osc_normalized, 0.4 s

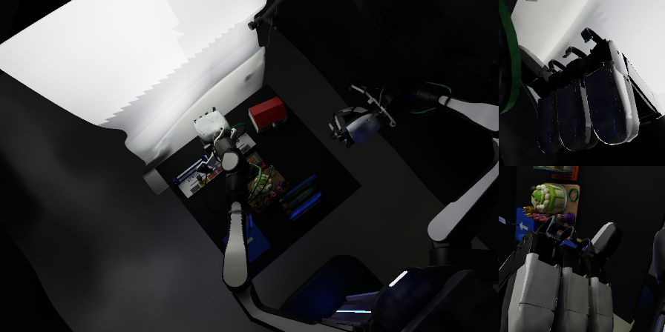R 407 -291 158, 34 4 -94, 11 -99 0, 26, tips 40 97 67, 43 45 73, 23 74 5, 38 72 -9, 49 71 -26. L 612 -2 130, -5 -57 -82, 99 -11 1, 6, tips 34 -88 71, 34 -55 72, 17 -76 7, 31 -76 -4, 42 -79 -24. Camera 215 248 1392, 21 -19 -96, -68 -74 0

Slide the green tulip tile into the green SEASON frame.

[0.000, 0.000, 0.000, 0.000, 0.000, 0.000, 0.32, 0.000, 0.000, 0.000, 0.000, 0.000, 0.000, 0.000, 0.000, 0.000, 0.000, 0.000, 0.000, 0.000, 0.000, 0.000, 0.056, 0.015, -0.052, -0.034, 0.015, 0.073, 1.00, 0.000, 0.000, 0.000, 0.000, 0.000, 0.000, 0.000, 0.000, 0.000, 0.000, 0.000, 0.000, 0.000, 0.000, 0.000]
